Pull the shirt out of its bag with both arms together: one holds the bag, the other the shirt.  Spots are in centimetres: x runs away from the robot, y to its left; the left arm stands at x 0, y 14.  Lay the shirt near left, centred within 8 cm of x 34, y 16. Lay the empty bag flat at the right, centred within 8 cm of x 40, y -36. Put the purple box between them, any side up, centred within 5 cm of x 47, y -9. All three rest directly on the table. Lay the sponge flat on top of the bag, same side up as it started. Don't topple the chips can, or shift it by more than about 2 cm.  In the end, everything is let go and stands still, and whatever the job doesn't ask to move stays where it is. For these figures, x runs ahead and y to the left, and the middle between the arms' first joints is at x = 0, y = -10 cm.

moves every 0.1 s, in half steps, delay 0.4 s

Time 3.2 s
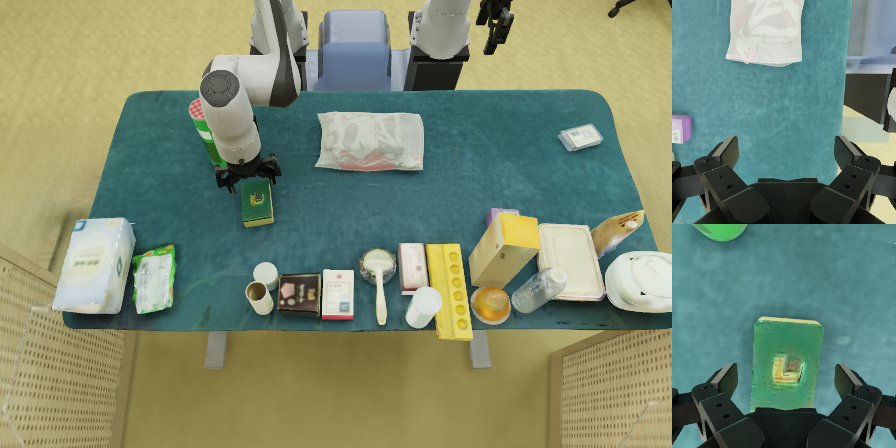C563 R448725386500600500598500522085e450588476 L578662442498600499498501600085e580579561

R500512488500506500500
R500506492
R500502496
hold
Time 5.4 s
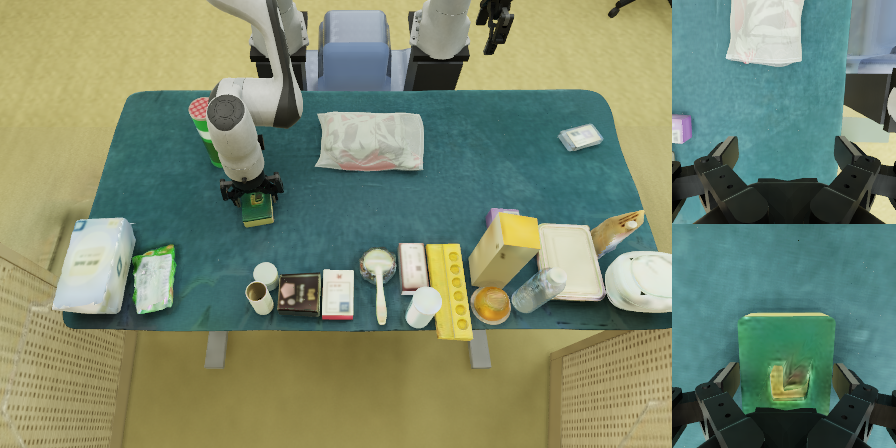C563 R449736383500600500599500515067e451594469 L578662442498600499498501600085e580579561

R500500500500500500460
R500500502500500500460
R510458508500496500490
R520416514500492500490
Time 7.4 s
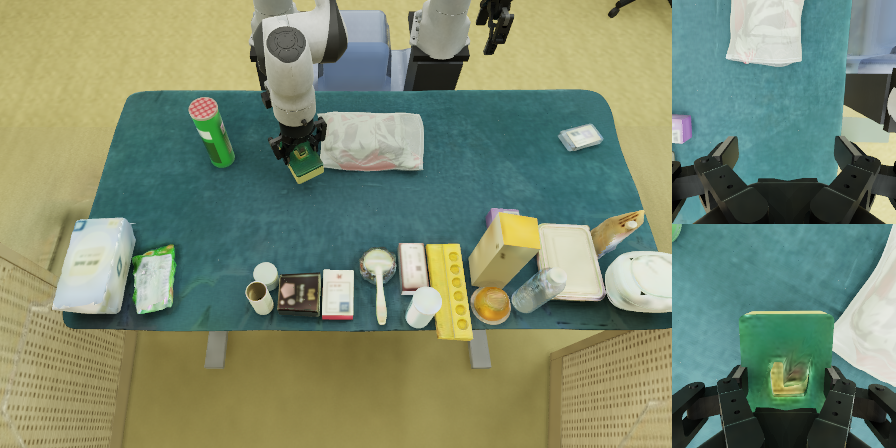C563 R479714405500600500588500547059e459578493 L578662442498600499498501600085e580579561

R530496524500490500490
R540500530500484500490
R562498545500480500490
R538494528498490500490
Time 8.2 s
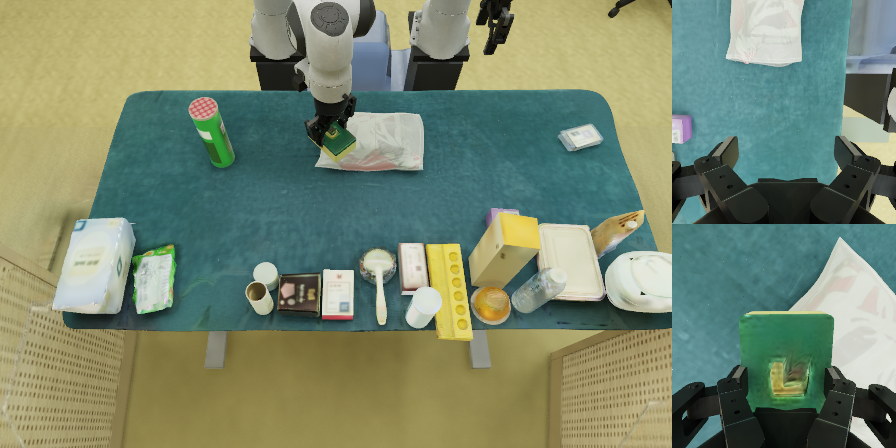C563 R497713419500600500576500566059e463575501 L578662442498600499498501600085e580579561

R520508516498492500490
R520516516500490500490
R528518520500492498490
R522512514500494500490
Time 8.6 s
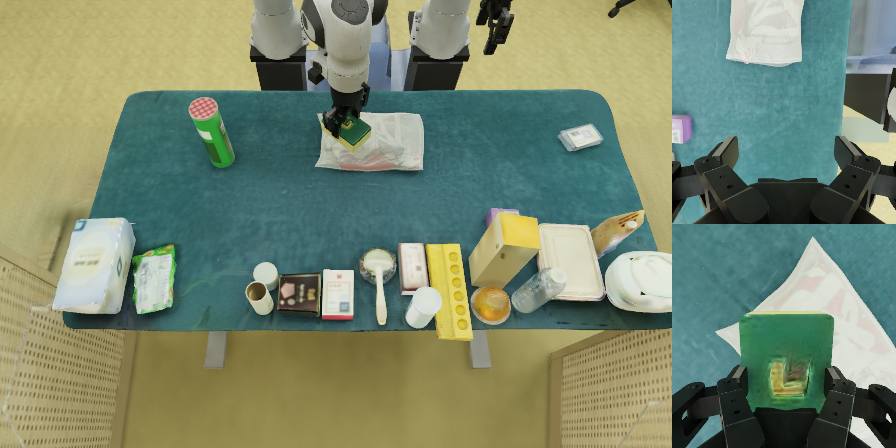C563 R506713426499600501568500573059e465575503 L578662442498600499498501600085e580579561

R514508508498494500490
R514508508
R512508506498498500490
R506510502
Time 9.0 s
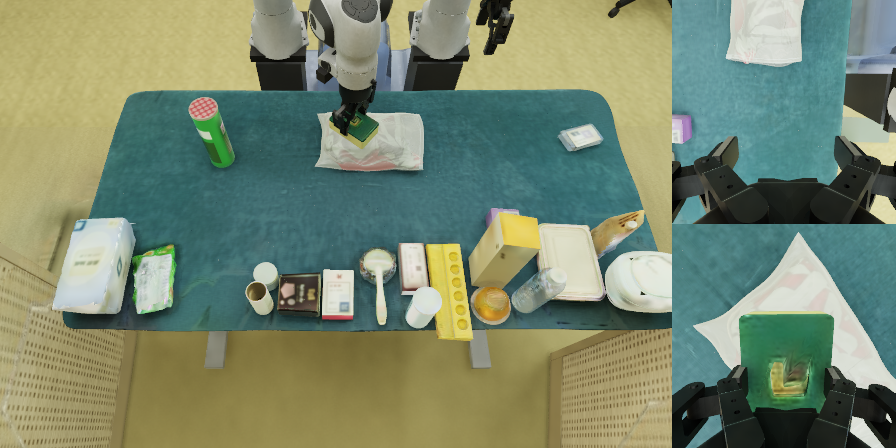C563 R510716429500600501564499577059e466575502 L578662442498600499498501600085e580579561

R502514498
R500518498
R498512498
R498506498
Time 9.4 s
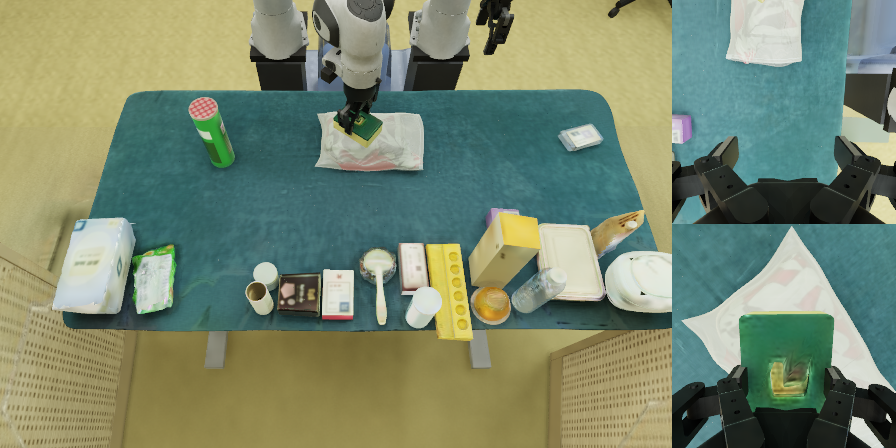C563 R512717431500600500562500578059e466575501 L578662442498600499498501600085e580579561

R498504498
R498504498
R498504498
R498504498
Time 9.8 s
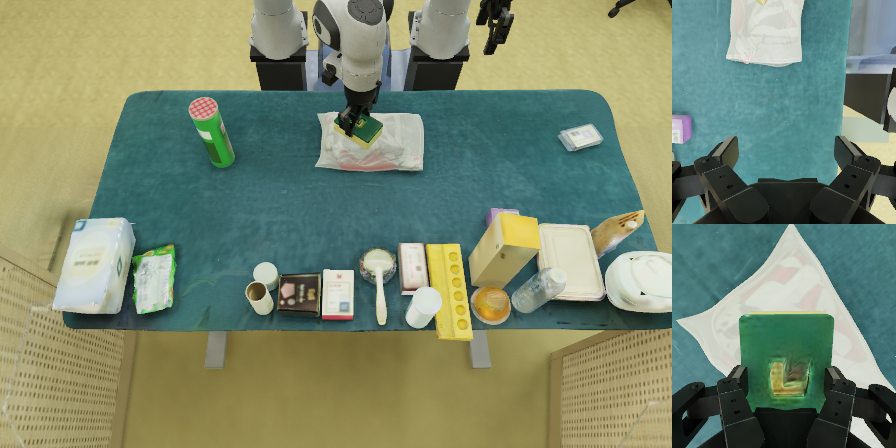C563 R512719431500600500562500578059e467576500 L578662442498600499498501600085e580579561

hold
hold
hold
R498504498500500500527 L494520492500500502460
R500504498500500500527 L490542482500502504460
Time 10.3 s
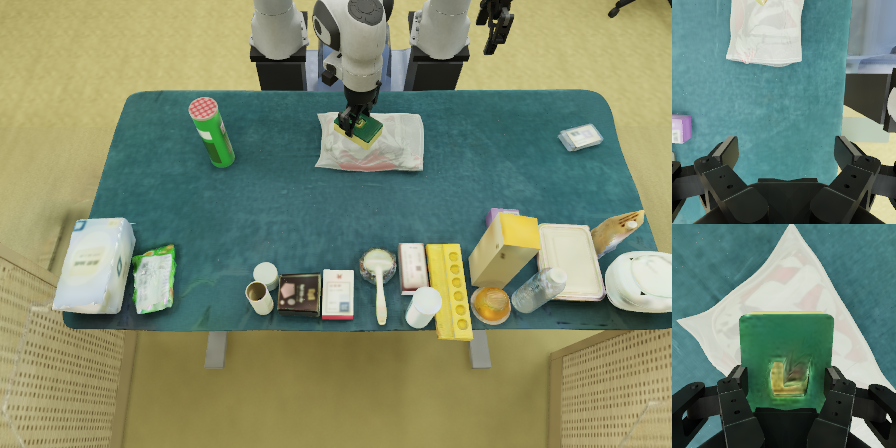C563 R512719431500600500562500578059e467576500 L578662442498600499498501600085e580578561

R500498500500500500527 L486558476500502506461
R500492498500500500519 L486554476500502506470
R500460498500498500510 L488540482500502506479
R498432500502496500500 L490534486500502506489
R498416502502496500500 L492532486
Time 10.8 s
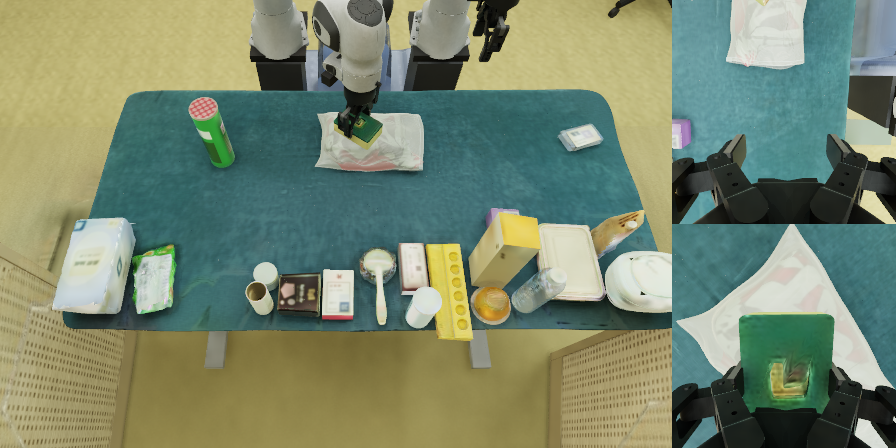C563 R512720430500600500562500578079e466575502 L576671438496600499499501600058e580576556

R500452504 L494518490
R488480494500482502461 L490526488502500504500
R476486484500466504461 L488538482502502506500
R468480476500464506465 L486554476500502506500
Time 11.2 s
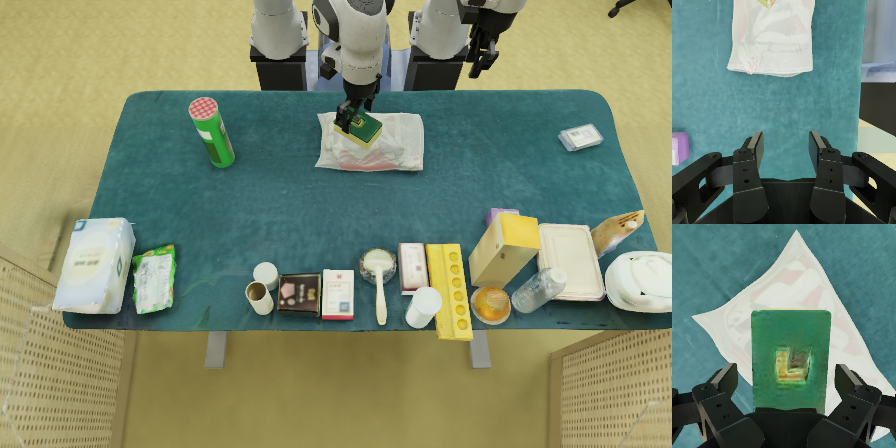C563 R512708430499600500561500579085e465574506 L575677436493600499500501600042e581574549

R470484480502464506475 L486554476500502506500
R472498484502464506485 L486548480500502506500
R470502480502466504494 L488548478500502508500
R472506478500466506500 L486550476500502506500
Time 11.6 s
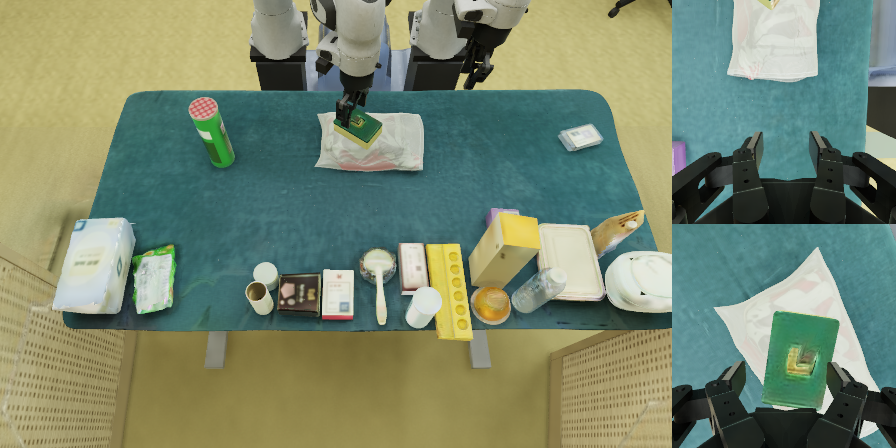C563 R507704426496600499541502591057e464573510 L572686432489599500501500600042e581572540

R472506478500464506500 L486550476500502506500
R474512480500464506500 L484548476500502506500
R472514480500464504500 L486548478500502508500
R472520478500464504500 L488548478500502506500
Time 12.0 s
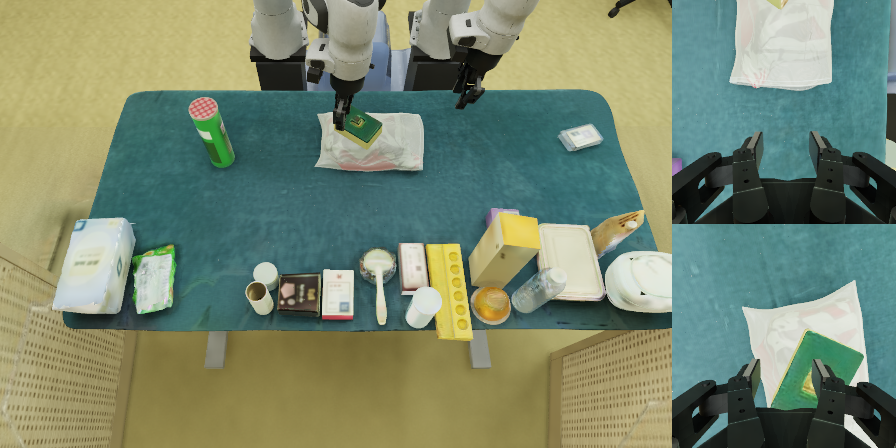C563 R501705423493600499518503598046e463573509 L570696429486599500502500600042e581571529

R472522480500464504500 L488550476500502506500
R470526478500464506500 L486550476500502506500
R470528478500464506500 L486550476500502506500
R474530478500466506500 L486546478500500506500
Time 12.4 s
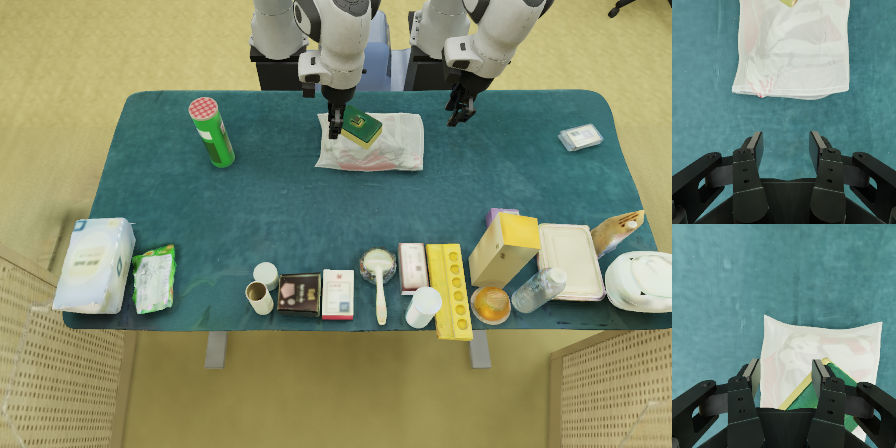C563 R495708418489599496490503600046e462574504 L568706424482598500503500600042e580571516

R478526480500470504500 L488540480500500506500
R484516486500478502500 L490530484
R488514490500486502500 L492522488500502502500
R492516492500490502500 L494518492
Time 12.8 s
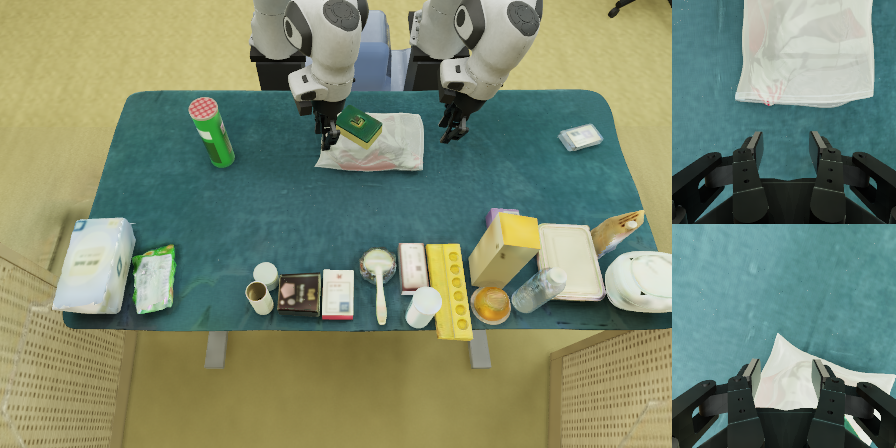C563 R489715414486599493464501593046e462575499 L565716420478598501504500600042e577574503

R496518494500490502500 L494516492500500504500
R496514494500492500500 L496514494
R494508494500494500500 L496512494
R494510494500494500500 L496510494
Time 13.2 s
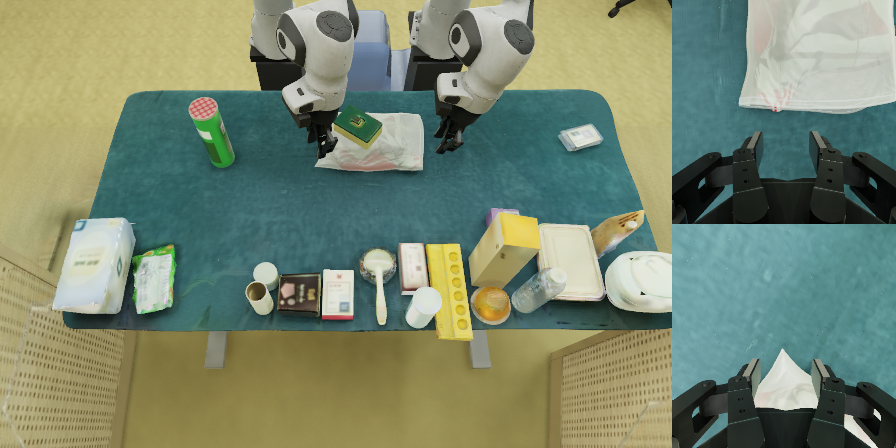C563 R486719412485599492453500588046e461577495 L564721418476597501505500600042e576576496

R496512494500494502500 L496512494
R498510494500494502500 L496512494500502502500
R500502496 L498508496
L498502496
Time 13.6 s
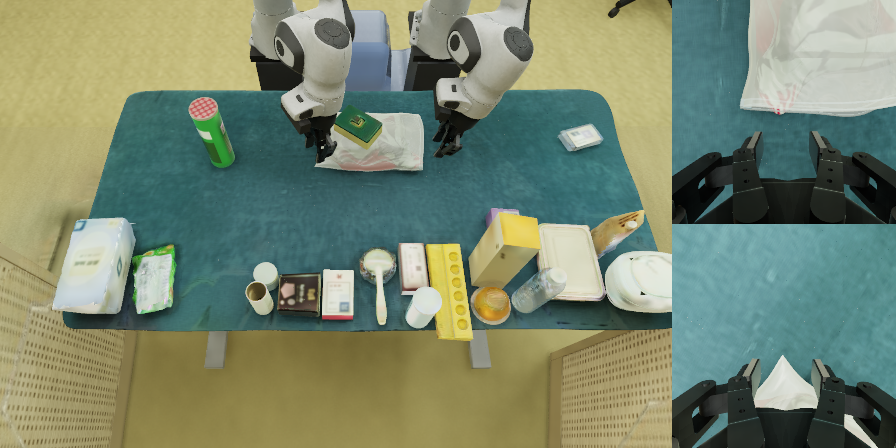C563 R484722411486599491448500585046e461579491 L563724417475597501505500600042e575577493

hold
hold
hold
hold
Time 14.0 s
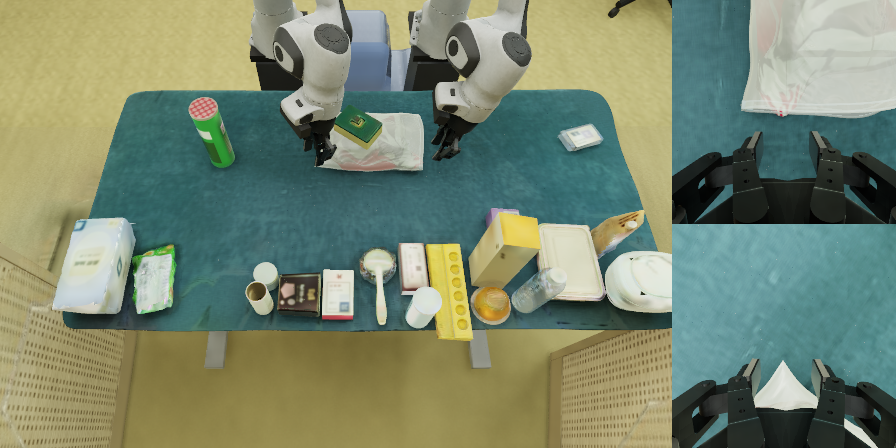C563 R484723411485598491446499584046e461579490 L563725416475597501506500600042e575578491

hold
hold
hold
R500518498 L500516498
R502536494 L498532496
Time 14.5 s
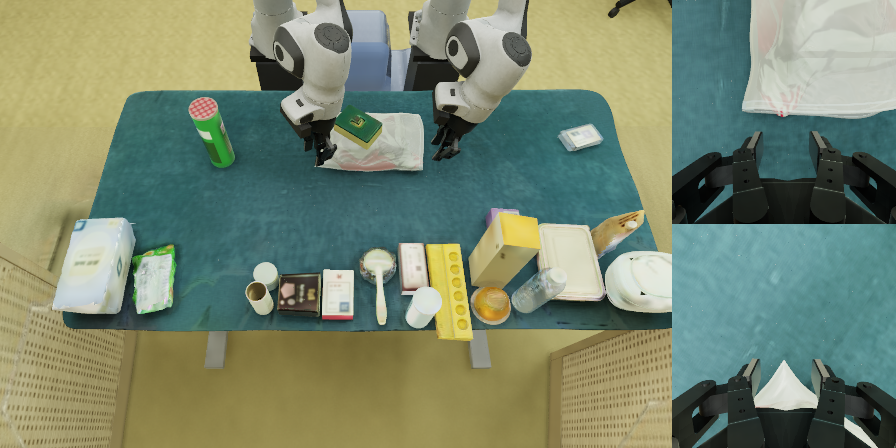C563 R484723411485598491446499584046e461580488 L563725416474597502506500600042e574579490

R502532492 L498528496
R502526494 L492520496
R500518496 L490512498
R502522500 L492514500
R502524498 L492512500
R500518496 L490504498
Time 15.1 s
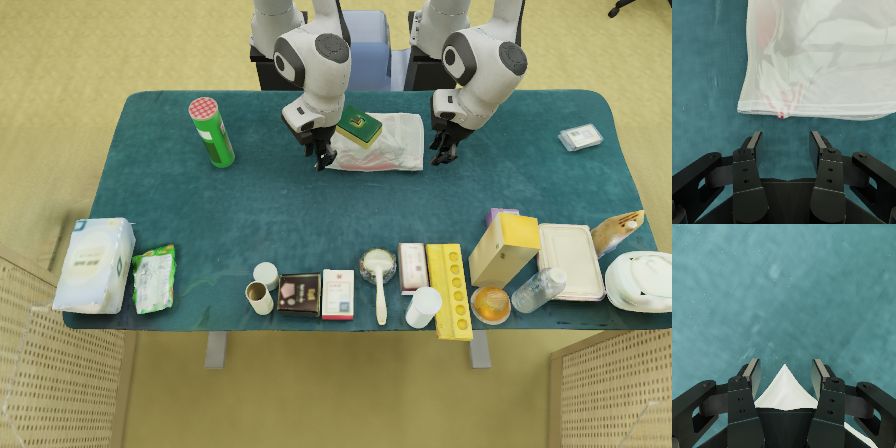C563 R484728410485599491446499584046e462582485 L562730415474597502506500600042e574581486

R500516496 L488504500
R500514498 L488506500
R500510496 L486504500
R502508498 L490502498
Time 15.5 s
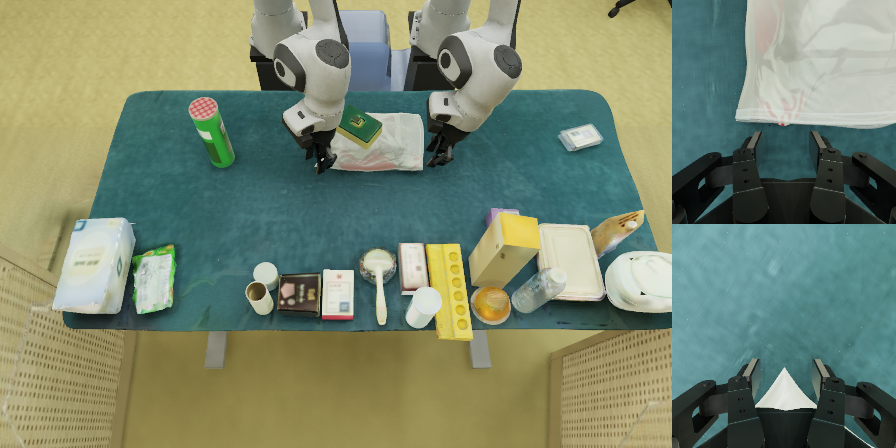C563 R484733410485598491446499584046e463584482 L559732416474596502506500600042e573582485

R502506498 L494502498500500500460
R502504498 L496502500500500500460
R502504498498498500460 L496500500500500500462
R502504498498498500460 L498498500500500498471
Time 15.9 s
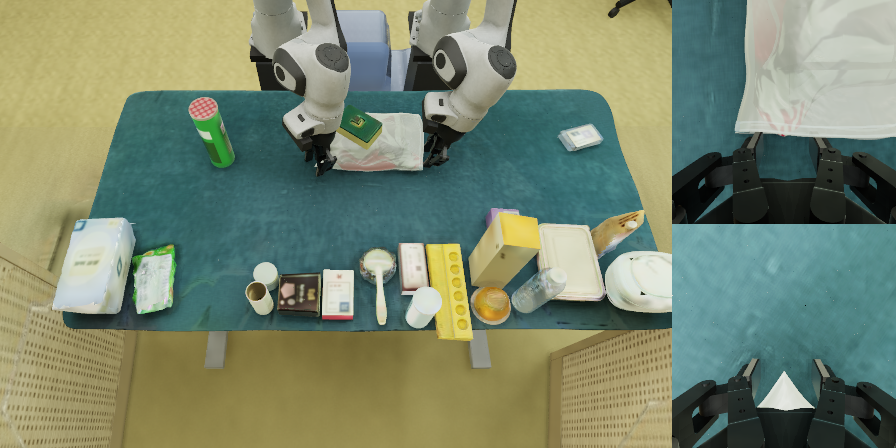C563 R484734410485598491446499584046e463585481 L557733416474596502506500600042e572582485

R500502500500500498460 L500498500500498498481
R500500500500500498467 L500498500500498498489
R502500500500500500477 L502500500500500500489
R502500502500500500487 L502500502500500500489
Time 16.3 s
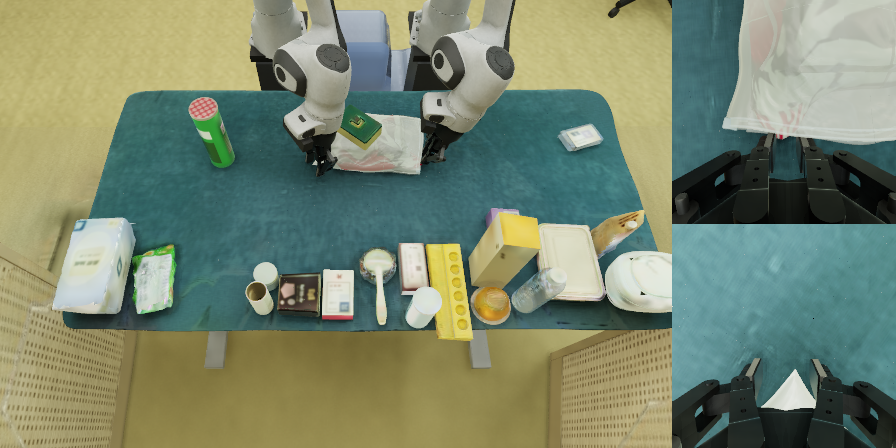C563 R485735410485598490445500584033e463585481 L557733416474596502506500600011e572582485

hold
hold
hold
hold
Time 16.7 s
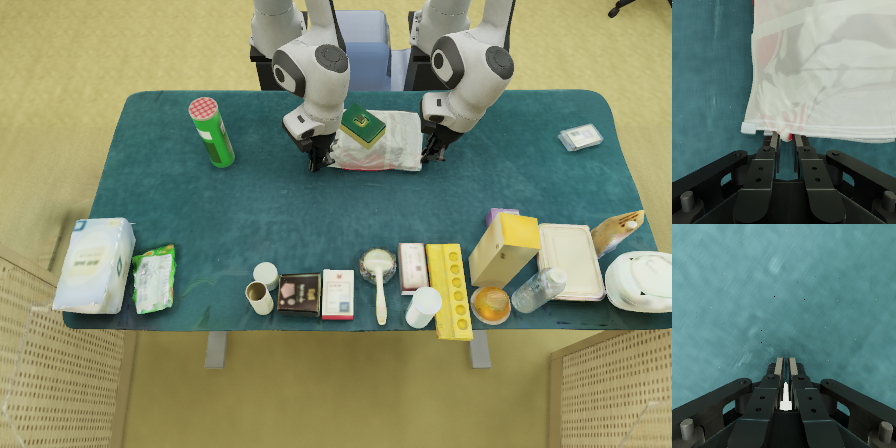C563 R485735410485598491445500584001e463585480 L557733416474597502506500600011e572582485

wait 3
R500458500
R500416500
R512398514504494498499
R530418530508488494499
R548468542510484490499
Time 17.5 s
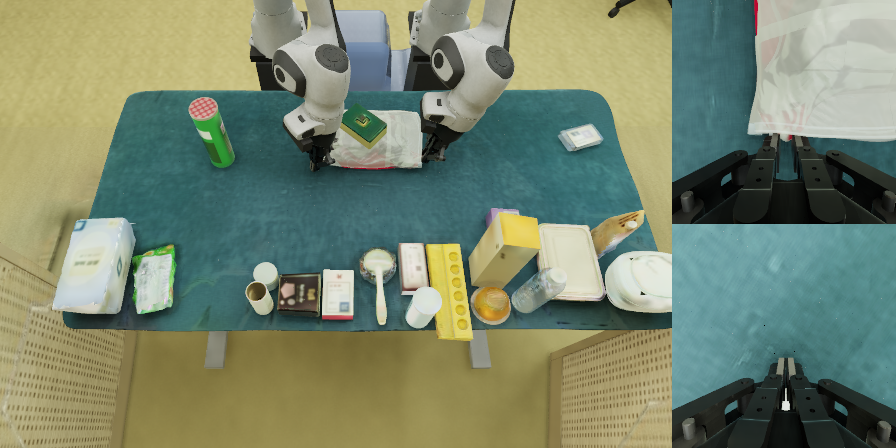C563 R485730409486599490446501584001e462582486 L557733416474597502506500600011e572582485

R548492542510482488499
R546506540510484490499
R536508530506488490499
R528510522504490494499
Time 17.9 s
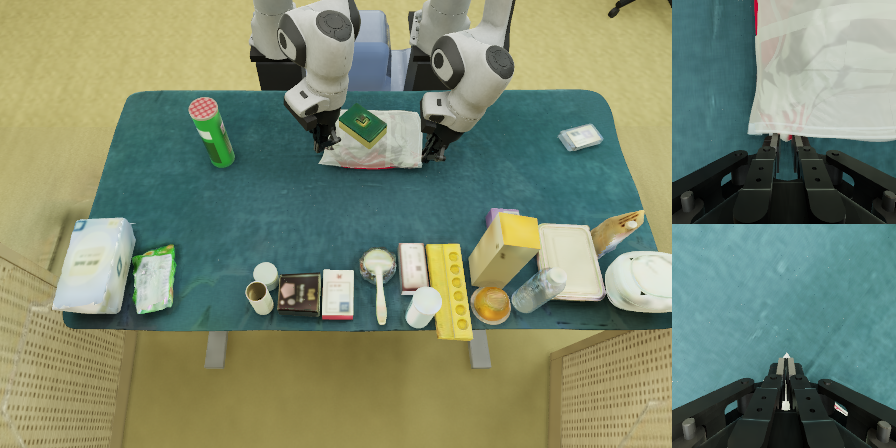C563 R490716414490599493439500579001e462577496 L557733416474597502506500600011e572582485

R522514518504492494499
R518512512504494496499
R516508510504494496499
R512506508
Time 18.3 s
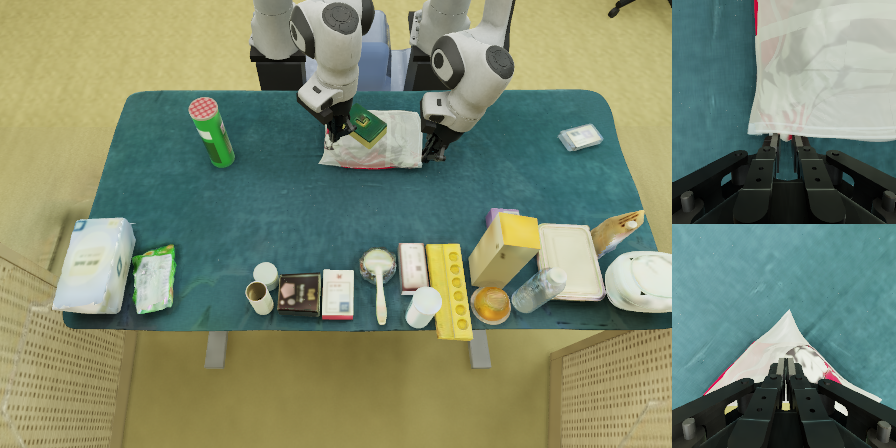C563 R499718422497600498431500573001e463576498 L557733416474597502506500600011e572582485

R508510504
R502514500
R500514498
R500512498
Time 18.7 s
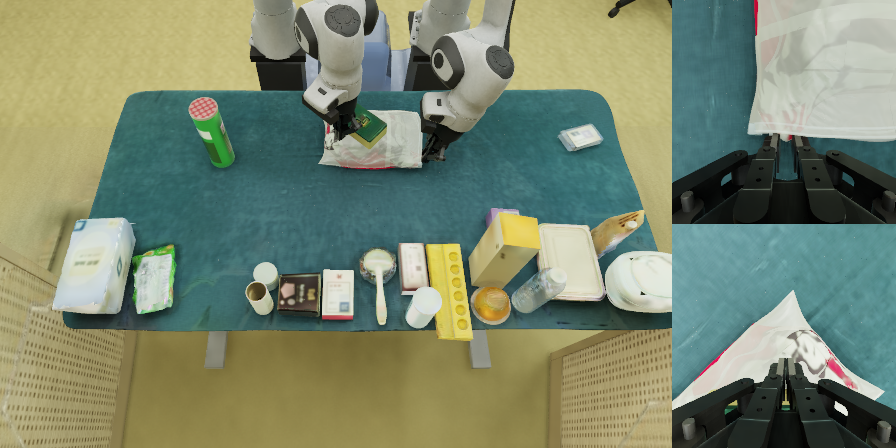C563 R502720424500600500428500570001e463576497 L557733416474597502506500600011e572582485

R500508498
R500508498
R500508498
R500508498
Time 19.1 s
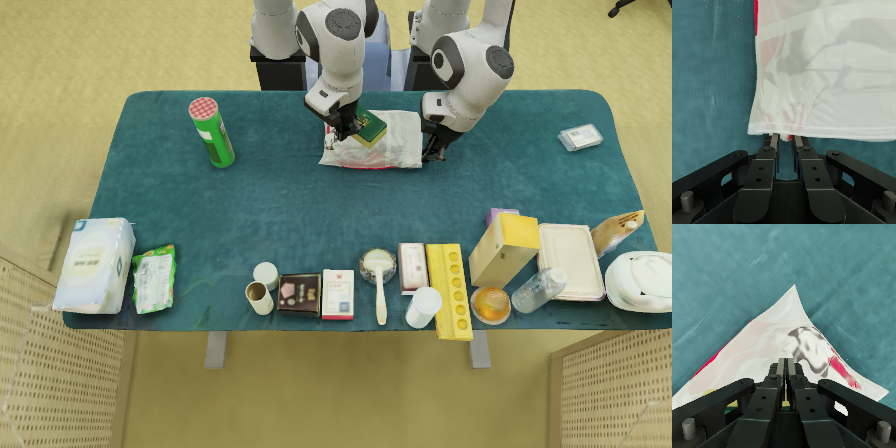C563 R502722424500600500428500570001e463577496 L557733416474597502506500600011e572582485

R500506498
R500506498
R500506498
R500506498
